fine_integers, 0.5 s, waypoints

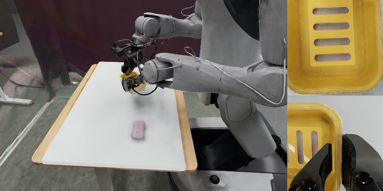R 377 -76 113, 38 31 -87, 58 -81 -4, 8. L 321 -2 107, 42 -65 -63, -85 -53 -2, 120. Camera 247 705 544, 5 -81 -58, -100 -6 0
37743,-7622,11325,-27316,-8633,-7062,822,32147,-228,10724,22039,-12277,10643,11971

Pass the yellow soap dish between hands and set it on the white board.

42014,-16769,10925,-27370,-8604,-7095,0,32308,6380,14980,21435,-9586,10454,12022
